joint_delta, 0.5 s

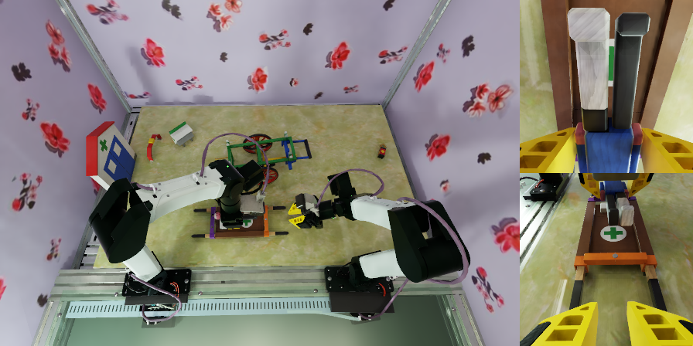R joints 14 83 24 -10 -63 -66, 184 -113 67, -2 90 -43, 100 3 0, 22. L joints -52 99 69 -62 0 34, 188 77 77, -2 2 -100, -100 -9 2, 44. Camera -106 -5 847, 50 -1 -86, -1 -100 0

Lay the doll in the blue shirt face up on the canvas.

R500500500500500500501 L498511492539501535456
